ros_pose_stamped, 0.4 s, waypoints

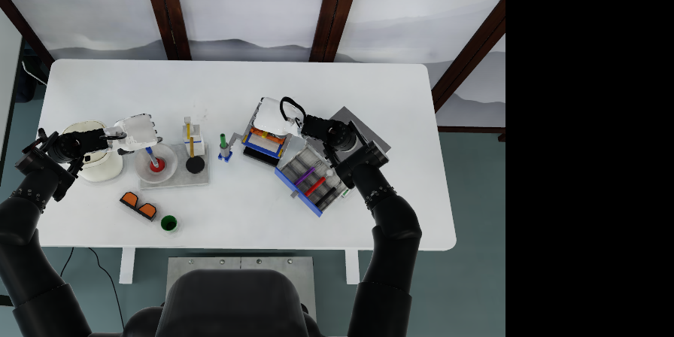R 549 -87 171, -9 24 -97, 39 90 18, 11, tips -54 130 174, -62 167 193, -61 125 142, -81 131 131, -100 135 121. L 516 237 145, 0 -1 -100, 40 -92 0, 63, tips 43 97 194, 49 184 206, 49 121 147, 71 121 140, 92 120 134. Camera 59 -41 1165, 36 -1 -93, 0 -100 1
right_pose: {position: {x: 0.5487, y: -0.0868, z: 0.1706}, orientation: {x: -0.195, y: -0.972, z: -0.108, w: 0.067}}
right_gripper: {position: 0.0106}
right_thumb: {thumb_x: -0.0545, thumb_y: 0.1296, thumb_z: 0.1744}
right_index: {index_x: -0.0625, index_y: 0.1672, index_z: 0.1927}
right_middle: {middle_x: -0.0606, middle_y: 0.1253, middle_z: 0.1417}
right_ring: {ring_x: -0.0806, ring_y: 0.1307, ring_z: 0.1313}
right_little: {little_x: -0.1004, little_y: 0.1353, little_z: 0.1214}
left_pose: {position: {x: 0.5158, y: 0.2367, z: 0.1452}, orientation: {x: 0.979, y: 0.205, z: -0.003, w: 0.002}}
left_gripper: {position: 0.0630}
left_thumb: {thumb_x: 0.0433, thumb_y: 0.0970, thumb_z: 0.1942}
left_index: {index_x: 0.0495, index_y: 0.1845, index_z: 0.2061}
left_middle: {middle_x: 0.0486, middle_y: 0.1205, middle_z: 0.1469}
left_ring: {ring_x: 0.0706, ring_y: 0.1210, ring_z: 0.1398}
left_little: {little_x: 0.0921, little_y: 0.1203, little_z: 0.1341}

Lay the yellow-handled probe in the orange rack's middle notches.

right_pose: {position: {x: 0.5472, y: -0.0881, z: 0.1427}, orientation: {x: -0.196, y: -0.973, z: -0.103, w: 0.065}}
right_gripper: {position: 0.0000}
right_index: {index_x: -0.0625, index_y: 0.1670, index_z: 0.1927}
right_middle: {middle_x: -0.0605, middle_y: 0.1253, middle_z: 0.1417}
left_pose: {position: {x: 0.5158, y: 0.2366, z: 0.1452}, orientation: {x: 0.979, y: 0.205, z: -0.003, w: 0.003}}
left_gripper: {position: 0.0662}
left_thumb: {thumb_x: 0.0434, thumb_y: 0.0973, thumb_z: 0.1942}
left_index: {index_x: 0.0495, index_y: 0.1840, index_z: 0.2062}
